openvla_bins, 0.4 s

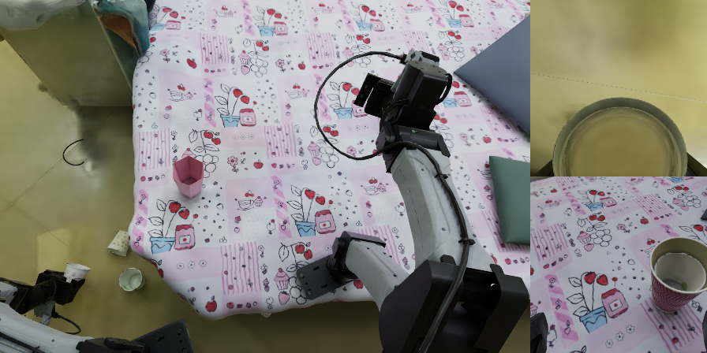R 273 -184 646, 26 -57 78, 94 35 -6, 97. L -611 328 959, 7 2 100, -95 -31 7, 59. Camera 1161, 8 -41 -91

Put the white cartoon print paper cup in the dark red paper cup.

92 139 118 122 113 123 253 140 106 101 138 133 135 149
